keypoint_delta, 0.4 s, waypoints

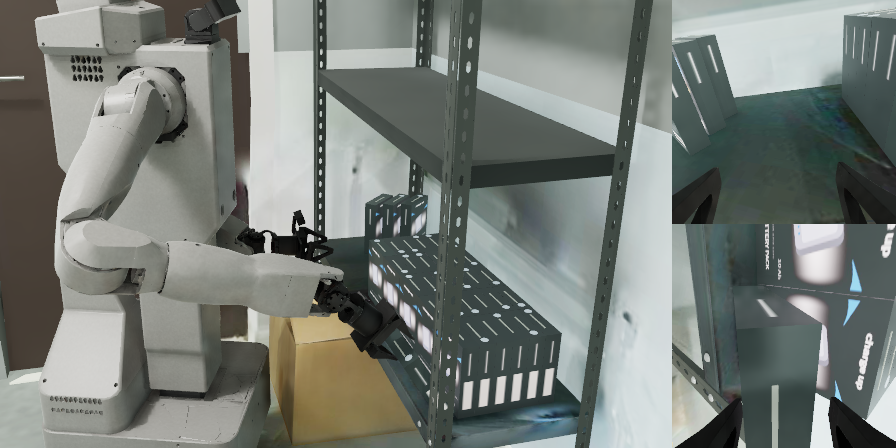R 132 743 1316, 68 69 25, 67 -73 17, 51. L -28 782 1965, 97 8 25, 23 14 -96, 71. Camera 889, 0 34 94, 100 0 0

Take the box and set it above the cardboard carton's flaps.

R548483511427530481460561490 L477498471481505425535489436
